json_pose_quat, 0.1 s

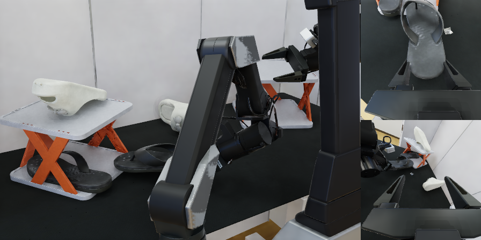R 316 -165 258, 35 93 -13, 87 -28 41, 94. L 265 113 61, 68 46 -57, 56 -83 0, 66. Camera -490 621 553, 79 -48 -38, -52 -85 -1
{"right": {"position": [0.316, -0.165, 0.258], "rotation": [0.252, -0.515, -0.546, -0.611], "gripper": 0.094}, "left": {"position": [0.265, 0.113, 0.061], "rotation": [0.134, -0.847, -0.262, -0.442], "gripper": 0.066}}

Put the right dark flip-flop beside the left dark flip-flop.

{"right": {"gripper": 0.095}, "left": {"position": [0.272, 0.120, 0.063], "rotation": [0.137, -0.847, -0.254, -0.447], "gripper": 0.026}}
